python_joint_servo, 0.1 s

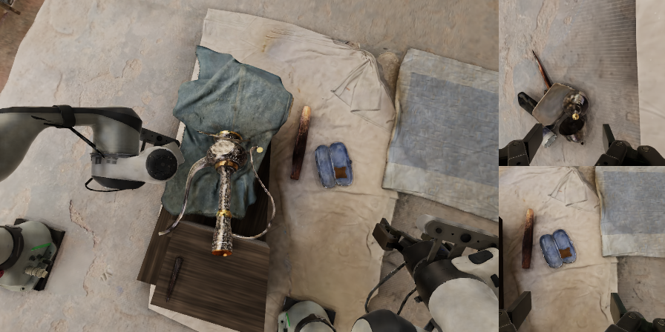R joints -7 -64 -6 -163 -1 125 -10, 344 -532 392, 46 -1 -89, 0 -100 2, 87. L joints -11 22 -41 -124 34 113 -75, 341 170 111, 2 46 -89, 2 -89 -46, 70. Camera 277 -207 1045, 16 5 -99, 27 -96 0
right.servo_j([-0.119, -1.114, -0.100, -2.836, -0.022, 2.180, -0.178])
right.gripper.move(0.087)
left.servo_j([-0.198, 0.386, -0.717, -2.164, 0.595, 1.967, -1.316])
left.gripper.move(0.070)

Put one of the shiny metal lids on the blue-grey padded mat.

right.gripper.move(0.088)
left.servo_j([-0.191, 0.388, -0.712, -2.179, 0.602, 1.989, -1.317])
